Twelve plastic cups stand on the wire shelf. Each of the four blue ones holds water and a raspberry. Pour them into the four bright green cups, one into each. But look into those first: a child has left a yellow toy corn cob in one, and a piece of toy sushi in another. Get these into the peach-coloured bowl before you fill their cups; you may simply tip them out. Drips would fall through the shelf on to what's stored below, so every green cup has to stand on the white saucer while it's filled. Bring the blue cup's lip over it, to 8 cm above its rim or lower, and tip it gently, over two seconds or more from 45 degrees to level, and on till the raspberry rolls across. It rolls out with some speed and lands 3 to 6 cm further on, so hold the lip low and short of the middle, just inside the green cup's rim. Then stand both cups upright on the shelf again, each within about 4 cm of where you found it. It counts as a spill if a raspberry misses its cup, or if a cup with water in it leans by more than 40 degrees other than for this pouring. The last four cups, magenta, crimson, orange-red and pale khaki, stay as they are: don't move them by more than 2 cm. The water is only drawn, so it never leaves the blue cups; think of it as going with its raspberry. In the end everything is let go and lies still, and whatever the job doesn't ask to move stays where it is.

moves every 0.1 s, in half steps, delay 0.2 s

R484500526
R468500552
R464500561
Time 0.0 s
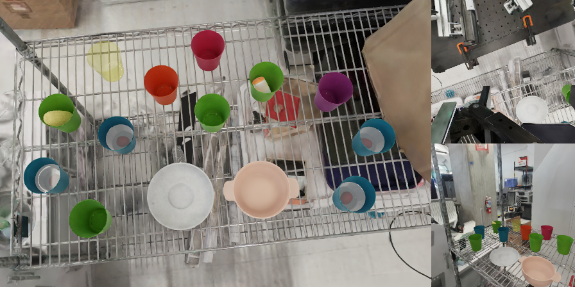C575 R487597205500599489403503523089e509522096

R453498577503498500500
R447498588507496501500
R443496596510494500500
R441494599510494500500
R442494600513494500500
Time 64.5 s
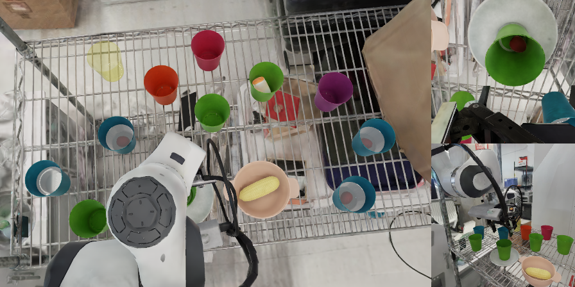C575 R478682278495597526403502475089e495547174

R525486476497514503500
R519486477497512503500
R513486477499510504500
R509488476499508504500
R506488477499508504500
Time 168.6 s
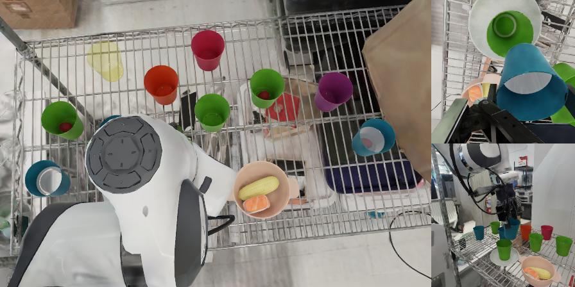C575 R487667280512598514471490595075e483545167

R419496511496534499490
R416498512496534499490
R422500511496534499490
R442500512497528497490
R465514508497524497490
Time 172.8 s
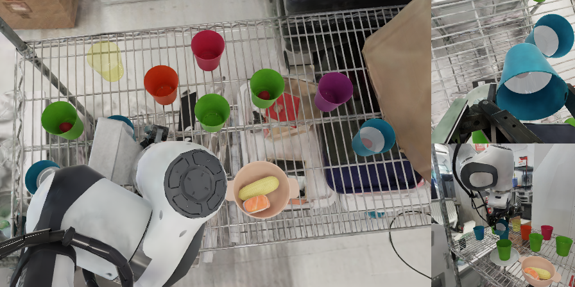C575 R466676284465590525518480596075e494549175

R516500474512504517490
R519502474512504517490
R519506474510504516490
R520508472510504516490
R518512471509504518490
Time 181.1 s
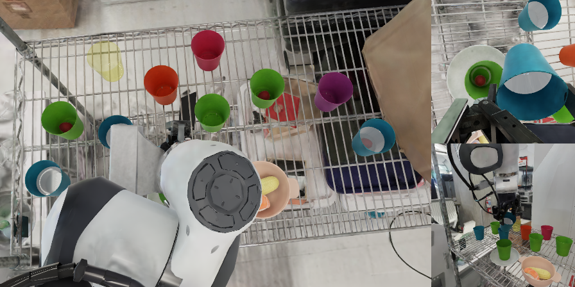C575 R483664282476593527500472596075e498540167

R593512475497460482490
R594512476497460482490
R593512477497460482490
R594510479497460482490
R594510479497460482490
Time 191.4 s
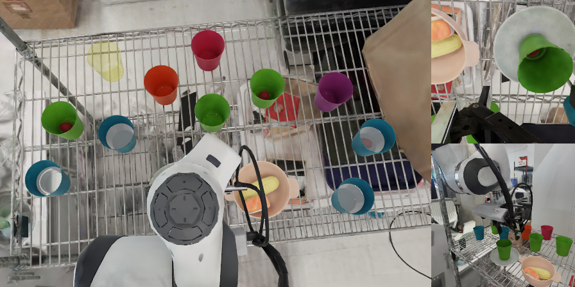C575 R488681276495597522401499485089e500545173

R480496489494500495500
R480496489494500495500
R483498489493500497500
R485498490493500497500
R486498491494500495500
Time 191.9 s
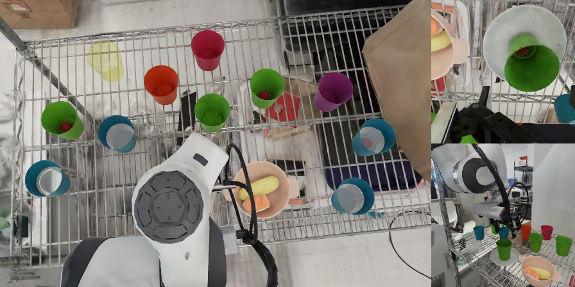C575 R483680276495598521402499482089e499545173

R492498491494502495500
R498500490494502495500
R502500491494504495500
R505500491494504495500
R505500491494504495500
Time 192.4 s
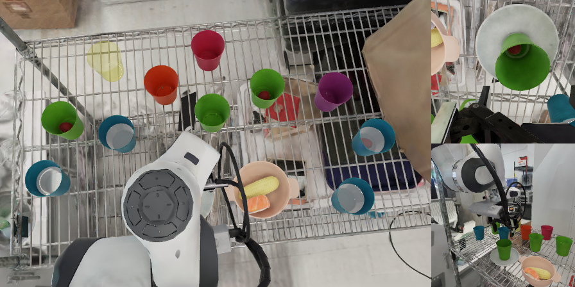C575 R481680275494598521402498481089e498545172

R505502491494504495500
R505500494495504496500
R505500497
R506498499
R503498500
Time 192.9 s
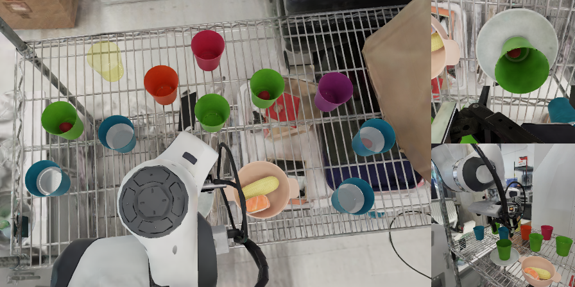C575 R481680274496598519402499482089e498545172

R503498500
hold
hold
hold
R500526500
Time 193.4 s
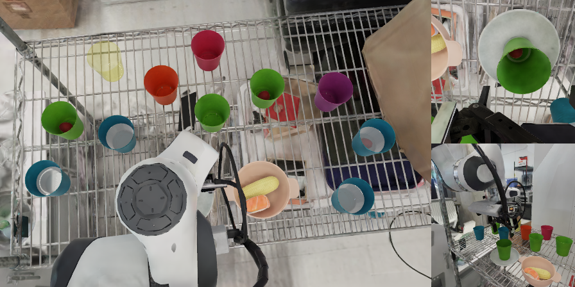C575 R482680275497598518402500482089e498545173

R500552500
R500574500
R499590504
R498574512
R495556516
R493530518506498502500
R493512518506500502500
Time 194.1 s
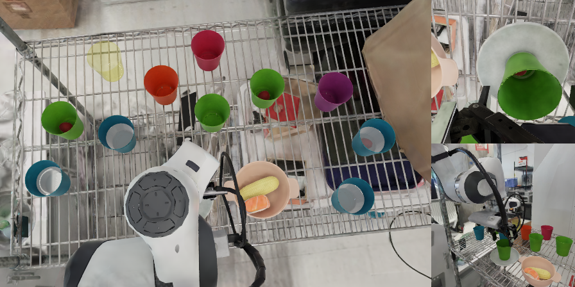C575 R483691272498599516402501482089e497550177

R493504515506500502500
R493502512506500502500
R494502511
R495504509
R497504507503500503460
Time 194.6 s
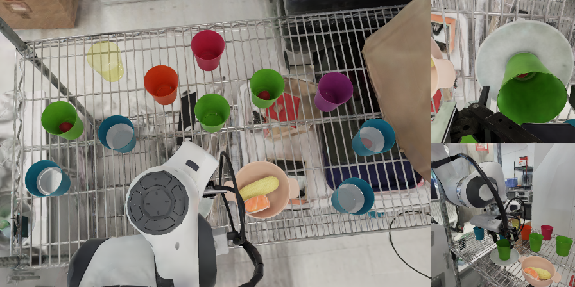C575 R482693274498599517402501482089e496552178

R496506505503500503460
R496504502502500501460
R497502500500500503460
R497502497500500503460
R497502497499500502460
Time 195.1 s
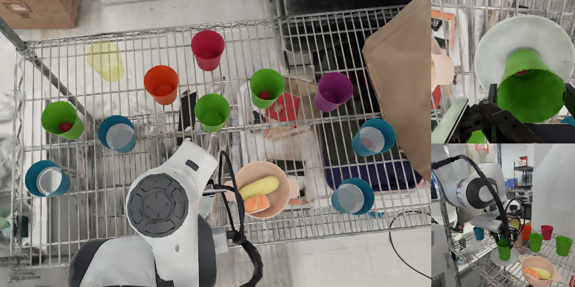C575 R482693275498598519402501482074e496552179

hold
hold
hold
hold
R497482497499496502490
R495462496
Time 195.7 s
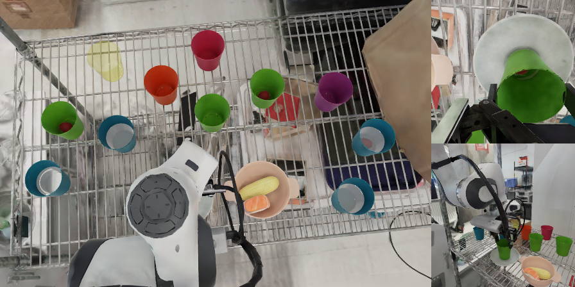C575 R482693275497598519401500483074e496552178

R473450489500490500490
R454438481498488499490
R436440471498484499490
R428446462497482497490
R426456455498482496490
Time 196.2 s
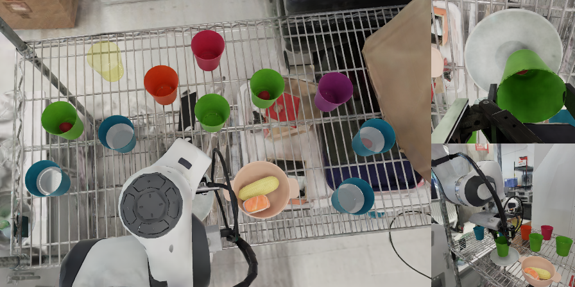C575 R476690275494598520402499479074e496551177

R428466452497482495490
R432472450498482493490
R434476451498484493490
R434478454498484493490
R434478454498486493490
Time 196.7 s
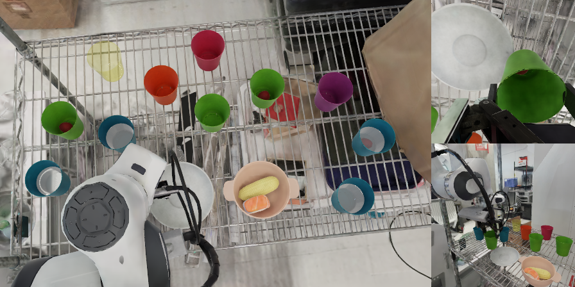C575 R459687270492598519405498469074e491549174

R459478464498490493490
R465480467498492493490
R470482470498492493490
R471482472499492494490
R480482476499496494490
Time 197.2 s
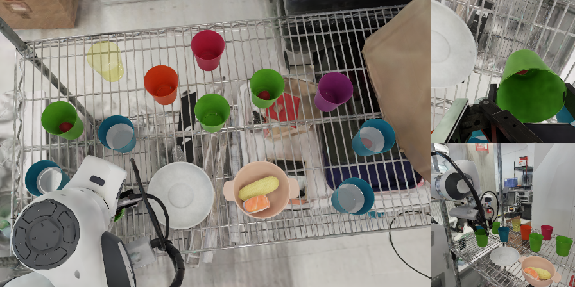C575 R447687265490598518408498461074e487549173

R485486480499496494490
R488490483499496494490
R491494485499496494490
R491496485499496494490
R493498487501496493490
